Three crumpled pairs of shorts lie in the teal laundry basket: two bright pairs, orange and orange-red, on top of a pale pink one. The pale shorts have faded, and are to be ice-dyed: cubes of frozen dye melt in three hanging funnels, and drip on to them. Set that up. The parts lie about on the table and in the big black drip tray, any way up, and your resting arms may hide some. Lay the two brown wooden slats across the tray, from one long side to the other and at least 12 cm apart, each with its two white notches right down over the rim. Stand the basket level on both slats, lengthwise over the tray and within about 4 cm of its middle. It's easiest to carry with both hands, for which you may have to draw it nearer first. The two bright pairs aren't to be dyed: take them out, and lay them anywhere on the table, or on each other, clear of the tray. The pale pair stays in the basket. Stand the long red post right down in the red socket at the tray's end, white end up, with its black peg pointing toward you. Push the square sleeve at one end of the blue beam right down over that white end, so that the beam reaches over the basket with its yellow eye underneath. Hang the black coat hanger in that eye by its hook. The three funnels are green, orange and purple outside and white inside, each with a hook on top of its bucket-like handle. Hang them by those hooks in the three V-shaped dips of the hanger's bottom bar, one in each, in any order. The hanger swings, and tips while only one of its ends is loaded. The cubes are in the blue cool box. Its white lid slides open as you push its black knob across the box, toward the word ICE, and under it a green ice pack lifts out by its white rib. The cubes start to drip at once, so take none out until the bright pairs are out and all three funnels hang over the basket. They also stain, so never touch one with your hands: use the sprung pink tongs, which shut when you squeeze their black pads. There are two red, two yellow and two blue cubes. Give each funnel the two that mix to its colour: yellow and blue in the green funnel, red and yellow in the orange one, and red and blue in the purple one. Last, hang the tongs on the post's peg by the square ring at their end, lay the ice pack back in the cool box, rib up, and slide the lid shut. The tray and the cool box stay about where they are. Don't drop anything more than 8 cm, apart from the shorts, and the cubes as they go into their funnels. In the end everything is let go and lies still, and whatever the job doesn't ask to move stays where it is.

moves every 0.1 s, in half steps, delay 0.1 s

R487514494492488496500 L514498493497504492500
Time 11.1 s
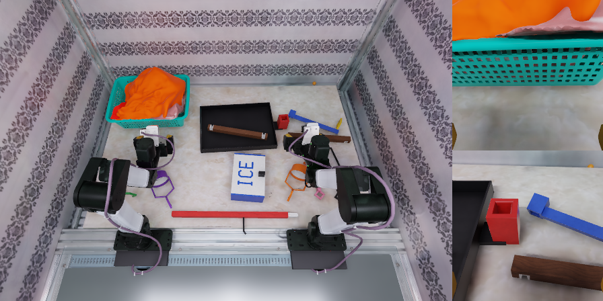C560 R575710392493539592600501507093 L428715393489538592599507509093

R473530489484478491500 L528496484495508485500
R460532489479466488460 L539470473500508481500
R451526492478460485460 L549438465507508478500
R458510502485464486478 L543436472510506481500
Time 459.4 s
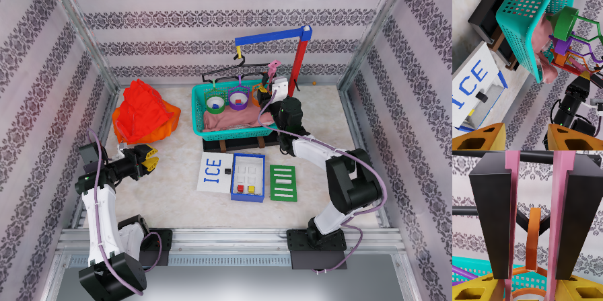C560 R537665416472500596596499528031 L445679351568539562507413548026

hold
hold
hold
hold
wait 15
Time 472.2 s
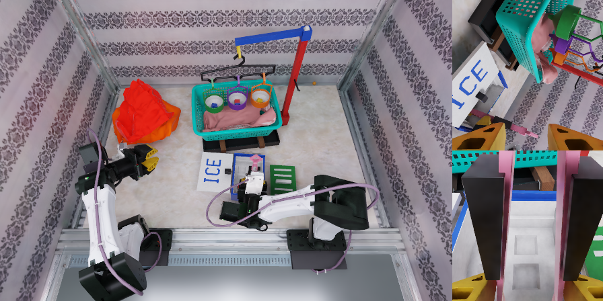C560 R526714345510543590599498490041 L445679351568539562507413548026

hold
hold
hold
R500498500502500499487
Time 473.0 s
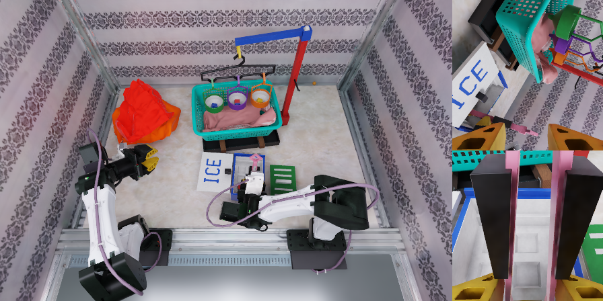C560 R526714345509544589599499490031 L445679351568539562507413548026

hold
R501492502501500497500
R503484501
R503476501
R503470501
R501456504
R499444504
R498430505
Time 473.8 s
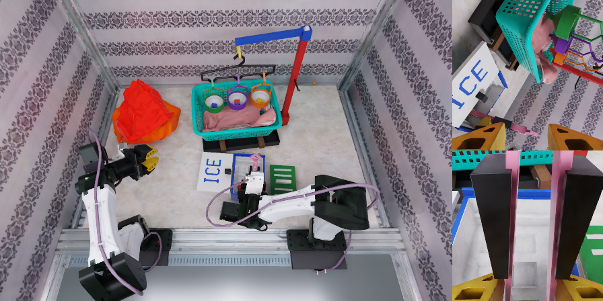C560 R526712345510544589599498490031 L445679351568539562507413548026

R500426506
R504418505
R506410506
R508404506
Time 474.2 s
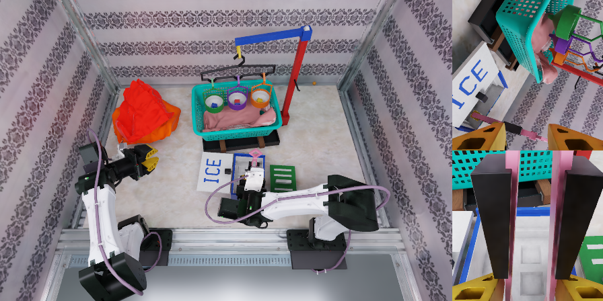C560 R524705345509544589599501490031 L445679351568539562507413548026

R513402506
R517428505499500492500
R520452503499500492500
R520472503499500492500
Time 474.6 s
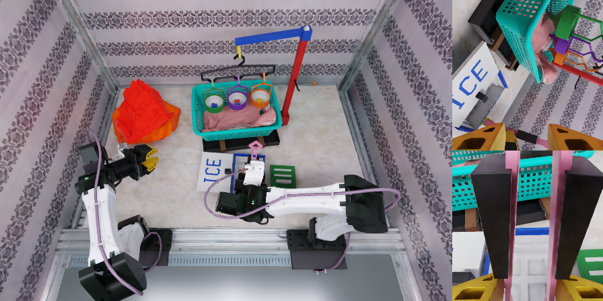C560 R523694345508544590599503490031 L445679351568539562507413548026

R517476505499500492500
R515476505
R513476506
R508478504
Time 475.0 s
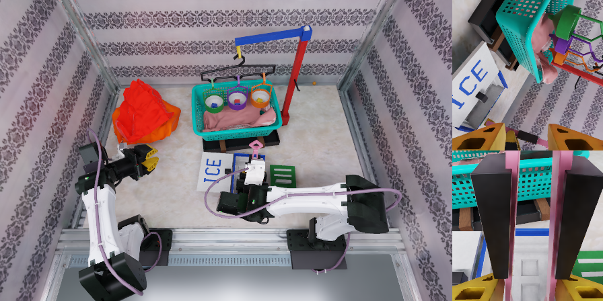C560 R525693345509544589599499490031 L445679351568539562507413548026

R503482501
R500492500
hold
hold
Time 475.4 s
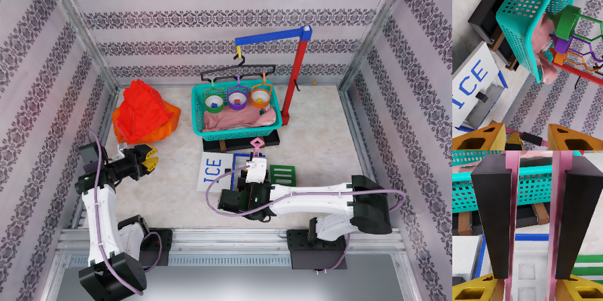C560 R526691346509544589600498490031 L445679351568539562507413548026

hold
hold
R479486512507496502500
R459474521513490502500
R441458536518486504500
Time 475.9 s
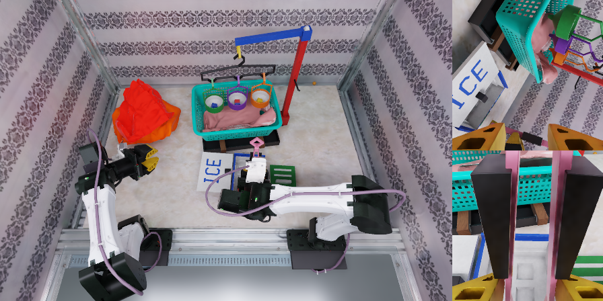C560 R525690346509543590600495492031 L445679351568539562507413548026

R431446544522484507500
R424438548522482507500
R420430550522480507500
R419422554520476510500
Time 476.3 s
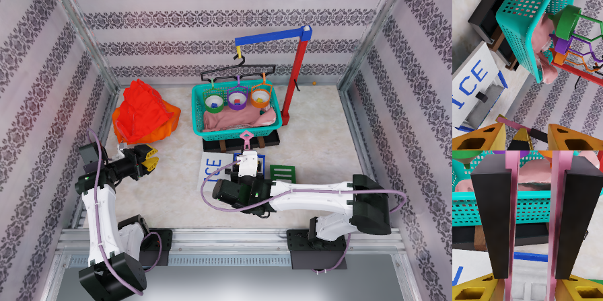C560 R518686352503538593600494499031 L445679351568539562507413548026

R421418560519472512500
R434416577516476515500
R444410592516478520500
R440412594518482521500
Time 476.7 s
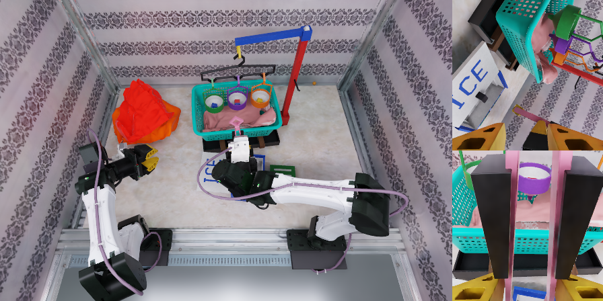C560 R512675364497531595600493506031 L445679351568539562507413548026

R431424586517482519500
R422446572516482515500
R417462572515484512500
R421464577515486512500
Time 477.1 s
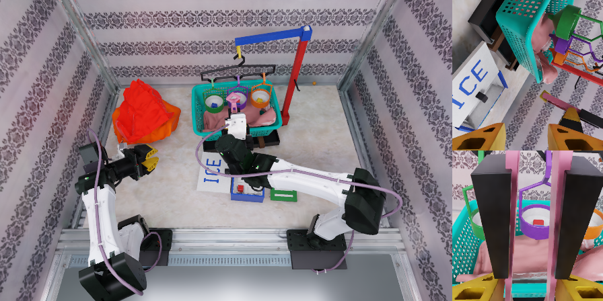C560 R508666375494525597600495507031 L445679351568539562507413548026

R423462576515486514500
R426464573517486513500
R431468563517486513500
R435472555515486514500
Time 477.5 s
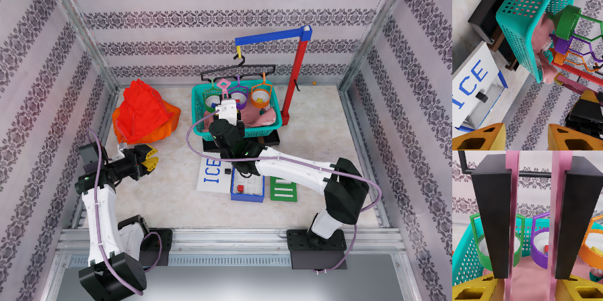C560 R501663388494520598600494507031 L445679351568539562507413548026

R440476547515486514500
R450478533514486514500
R453480529514488514500
R454484527511488513500
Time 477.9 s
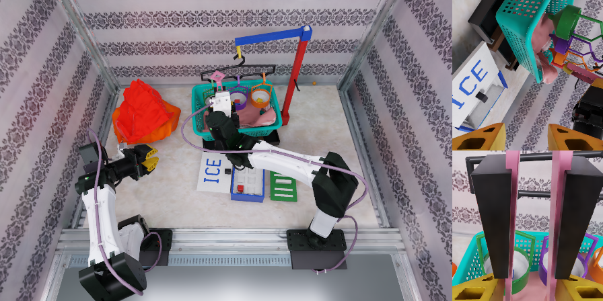C560 R498661393493518598599493508031 L445679351568539562507413548026

R455484529512488515500
R457486528511488513500
R458488526511488513500
R456486526511488513500
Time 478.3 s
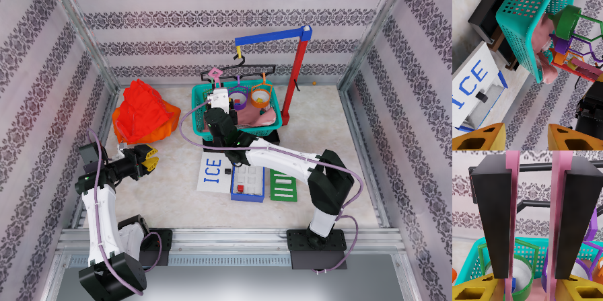C560 R496660396493516598599493508031 L445679351568539562507413548026

R458486526512488515500
R461488520512488515500
R463490515509488514500
R464492511509488514500
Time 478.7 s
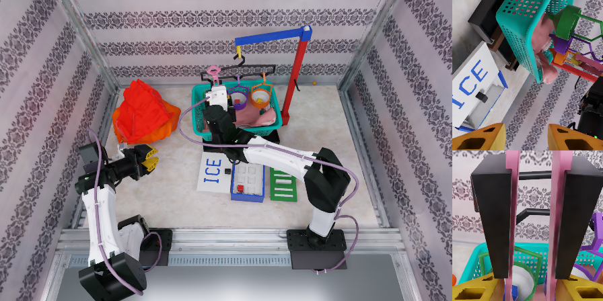C560 R495659398493515599599492508031 L445679351568539562507413548026

R464492511509488514500
R465494510509488514500
R465496510509488514500
R469494509507490513500
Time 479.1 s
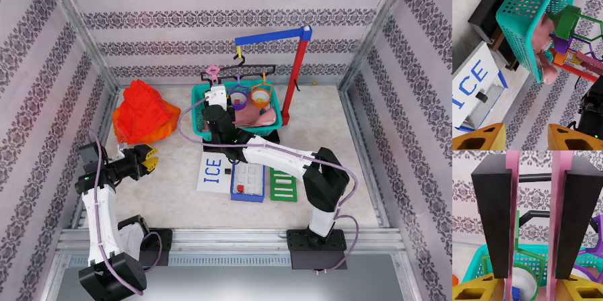C560 R494659398492514599599493509031 L445679351568539562507413548026

R480486505507492513500
R488480502507496513500
R496478501506498511500
R500484500505500507500
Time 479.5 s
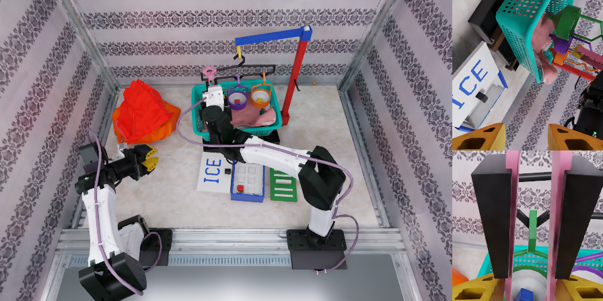C560 R491659399487512598599497514031 L445679351568539562507413548026

R502492499
hold
hold
hold
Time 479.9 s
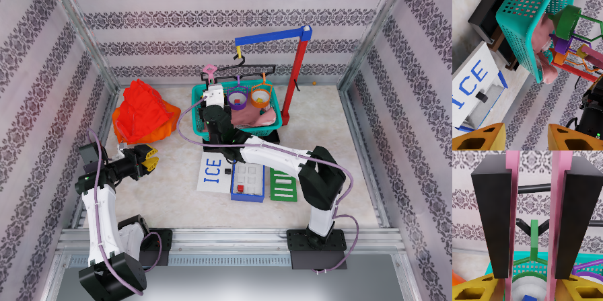C560 R491658399486510599599498514031 L445679351568539562507413548026

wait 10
R500512519502502499500
R500520536503502501500
R499522539
R489526540503500503500
R480520533505496502500
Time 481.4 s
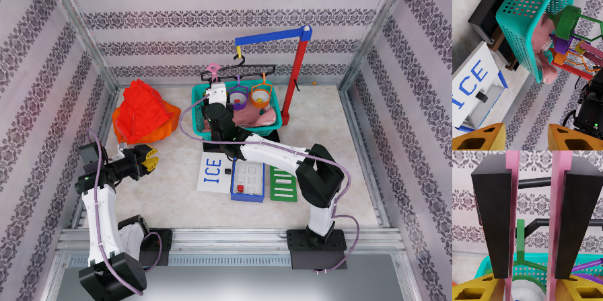C560 R493662404491511599600498510031 L445679351568539562507413548026

R477510530506494504500
R480504522506494504500
R481502519506494504500
R481504517505494502500
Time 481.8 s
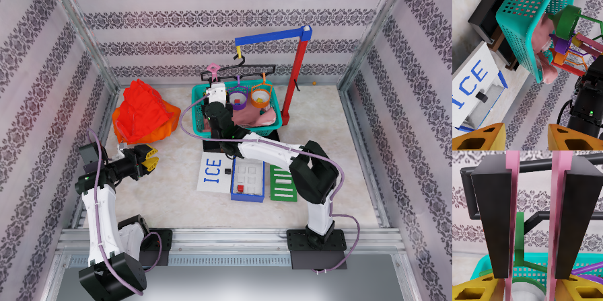C560 R493664407490510599599499510031 L445679351568539562507413548026

R479510518505494502500
R480514520504494501500
R481514519504496501500
R483510517504496501500
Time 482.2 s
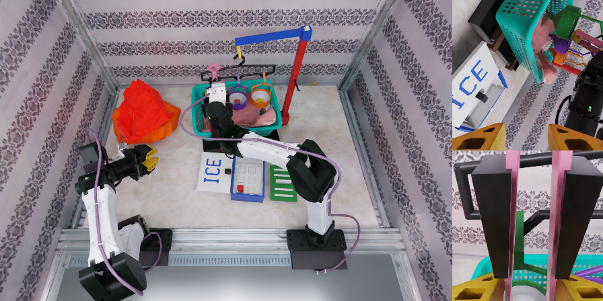C560 R492665408490509599599500510031 L445679351568539562507413548026

R483502512504496501500
R484498508504494501500
R483498506504494501500
R484498508504494501500
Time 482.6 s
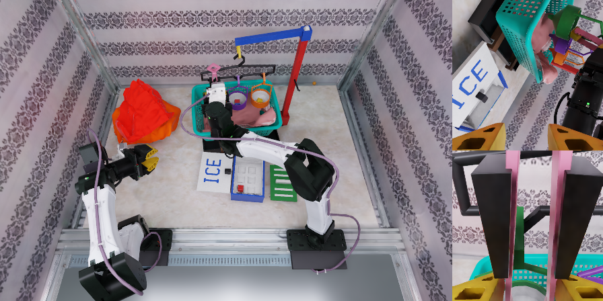C560 R492666409490509599599500510031 L445679351568539562507413548026

R483500506
R487502507
R491502503
R494500502
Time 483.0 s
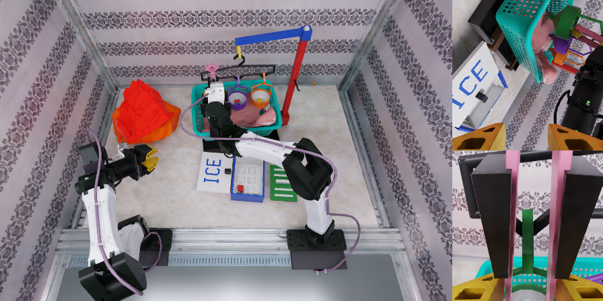C560 R490666410488507599599500512031 L445679351568539562507413548026

hold
hold
hold
hold
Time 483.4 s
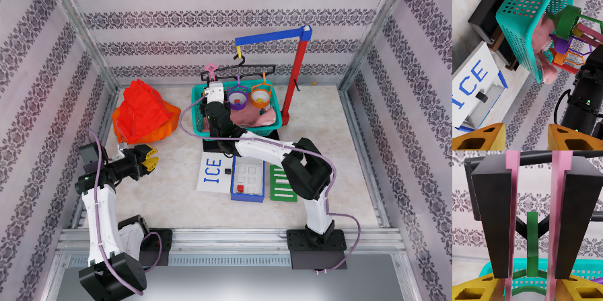C560 R490666410487507599599500513031 L445679351568539562507413548026

hold
R502502499498502501510
R502502499498502501510
R500502500498500501506
R500506500
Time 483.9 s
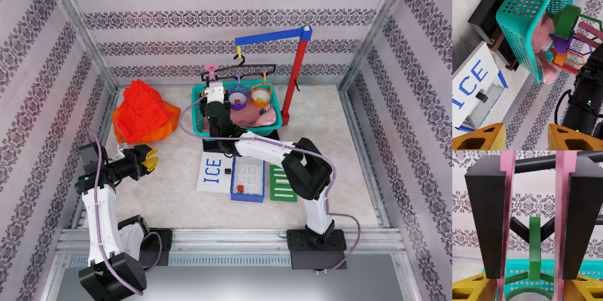C560 R490665410487506599599500513041 L445679351568539562507413548026

R507500485497504497500
R515494469494506494500
R519484451494508494500
R526470436492508496500
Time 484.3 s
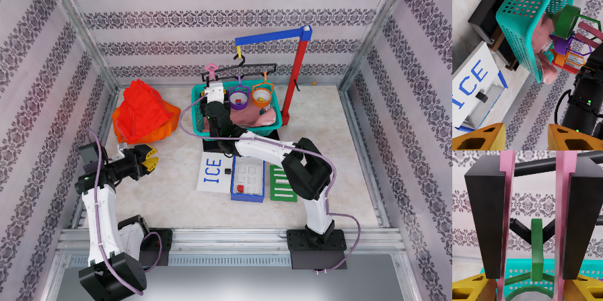C560 R490666410489508599599498512041 L445679351568539562507413548026

R532464412492512501500
R540464399489514506500
R542478415489516506500
R542504415488516502500
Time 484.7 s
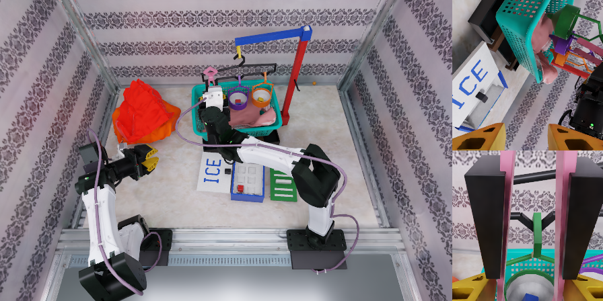C560 R491660398490510599599501510041 L445679351568539562507413548026

R544524414487516500500
R544534402484516497500
R546530397487516498500
R552522396489518500500
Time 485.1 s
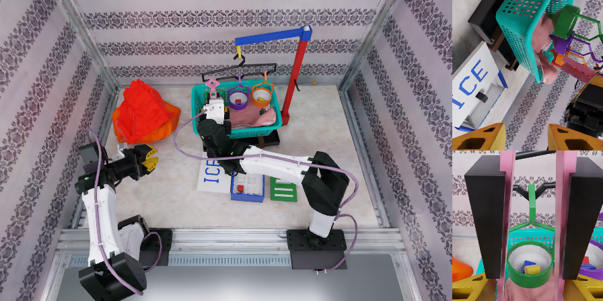C560 R492665385493517598600501507041 L445679351568539562507413548026

R560526400491520499500
R556520429495518498500
R558526431494516496500
R561528427496514495500
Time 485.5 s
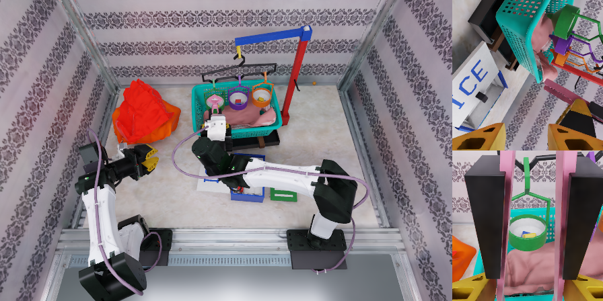C560 R494668374496520598600503504041 L445679351568539562507413548026

R562532412496514495500
R557532403496510495500
R558534407494508496500
R559530428495508493500
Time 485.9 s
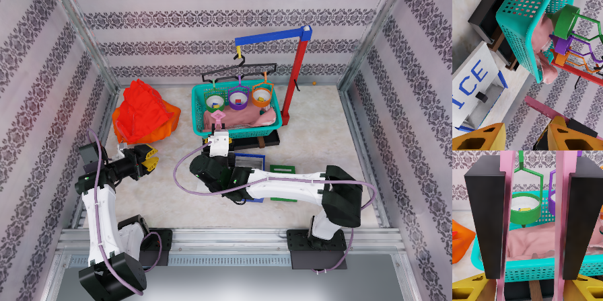C560 R496674361495524597600504504041 L445679351568539562507413548026

R566536440493512492500
R570542447492514490500
R581538454490516489500
R588526462490518489500
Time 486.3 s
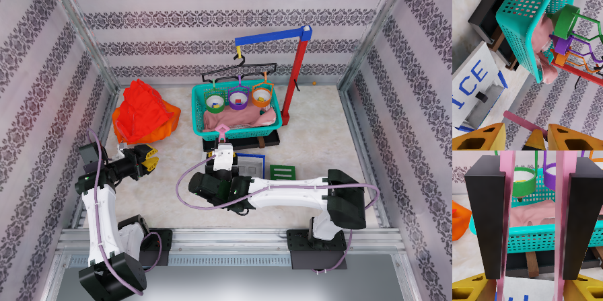C560 R499679353496530595600504503041 L445679351568539562507413548026

R596510470488520489500
R594494471487520492500
R582502473489516493500
R572514475494512494500
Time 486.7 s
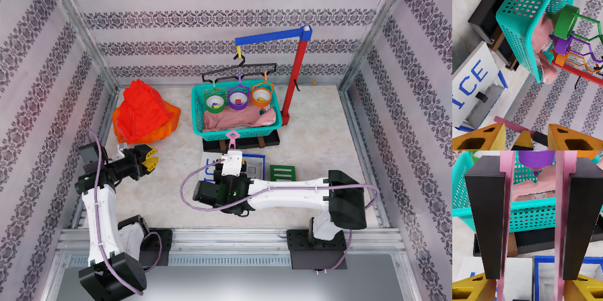C560 R507684350505539592600504493041 L445679351568539562507413548026

R565526479495510491500
R559524481498508488500
R552524486500506487500
R547522488501502485500
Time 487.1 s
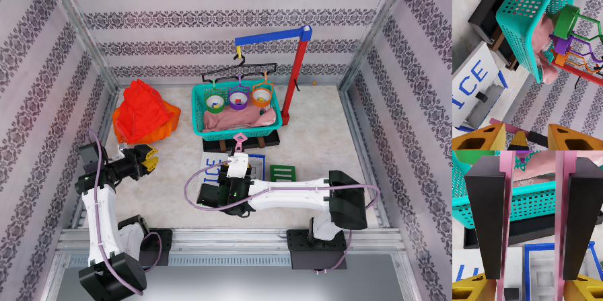C560 R510687348507542590599507489041 L445679351568539562507413548026

R543524489503502484500
R537520491504500486500
R531516491504500488500
R529518492504500488500
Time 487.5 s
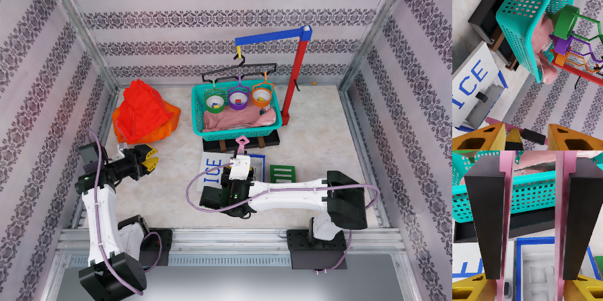C560 R513691348508543590599504489041 L445679351568539562507413548026

R529518492504500488500
R529516492504500488500
R527512493504500488500
R527508493506500487500
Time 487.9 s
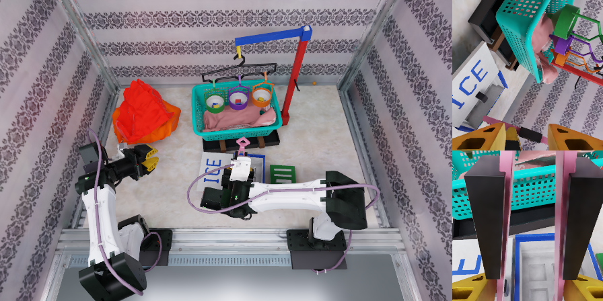C560 R513693348508543590599505489041 L445679351568539562507413548026

R528506494506500487500
R530506494505500485500
R530506494505500485500
R526500495506502487500
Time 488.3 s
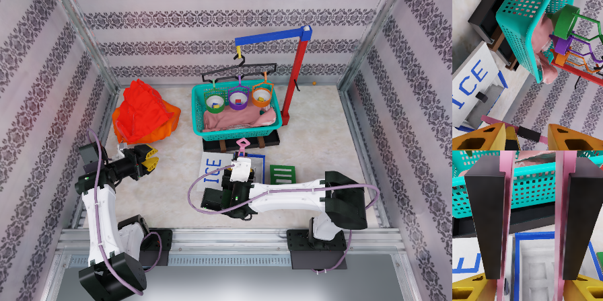C560 R513694347508544590599504489041 L445679351568539562507413548026

R520492497506502492500
R517488500506502494500
R513490502504502494500
R509492501
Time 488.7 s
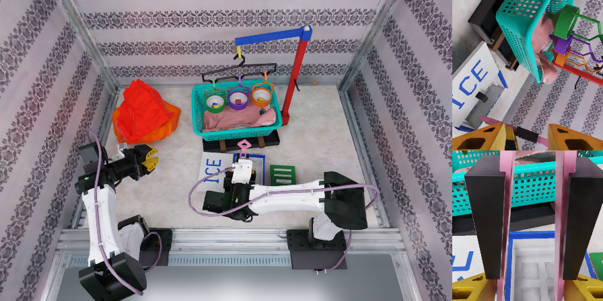C560 R515694347510541590599501489041 L445679351568539562507413548026

R506494500
R502496499
hold
hold
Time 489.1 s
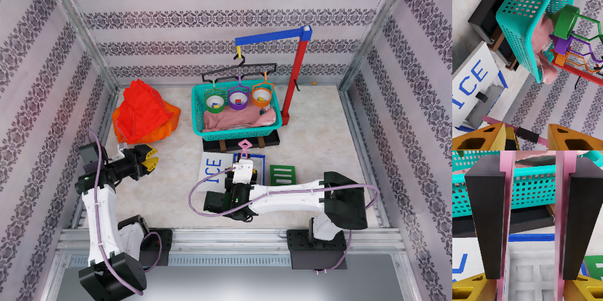C560 R516694347511541591599499488041 L445679351568539562507413548026

hold
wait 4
R496512499
R496526499
R496540499
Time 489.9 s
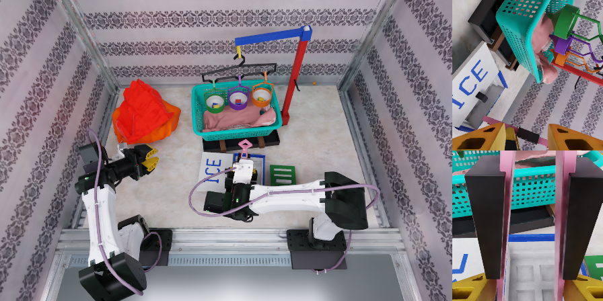C560 R516694347511541591599500488041 L445679351568539562507413548026

R495550498
R491556499
R487560498
R487566500
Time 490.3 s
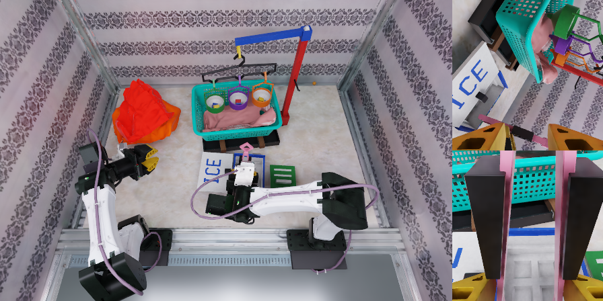C560 R517698346511541591599500488041 L445679351568539562507413548026

R487566500500498500500
R487562500
R487556500
R485548501
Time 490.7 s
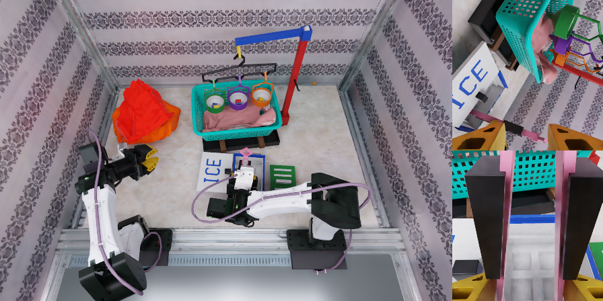C560 R517705346510541591599500489041 L445679351568539562507413548026

R487538500
R490538501
R492538501
R496542499
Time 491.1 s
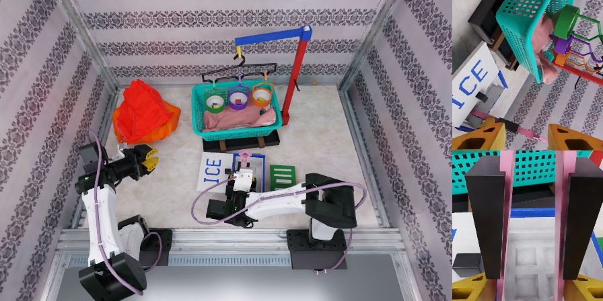C560 R516707346510540591599501489041 L445679351568539562507413548026

R496544499
R496540499
R494534500
R494528500
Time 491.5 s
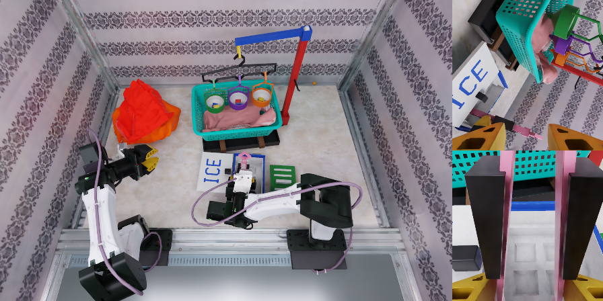C560 R516710346510541591599501489041 L445679351568539562507413548026

R496526501
R496526501
R496526501
R498520501
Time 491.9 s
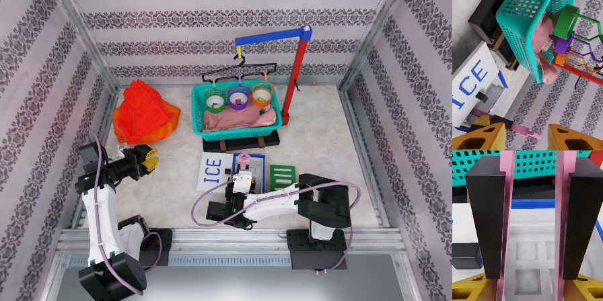C560 R516712346510540591599501489041 L445679351568539562507413548026

R500512500
R500504500
hold
hold
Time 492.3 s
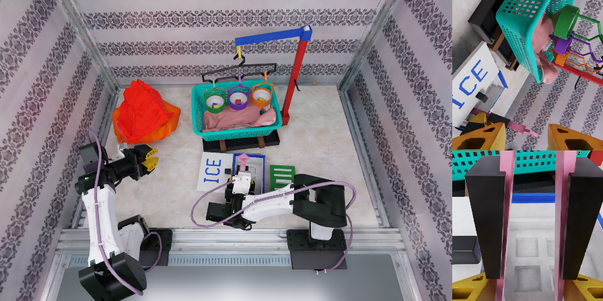C560 R515713346510541591599500489041 L445679351568539562507413548026

hold
R500500500499500498487
R500500500499500498487
R500500500499500498492
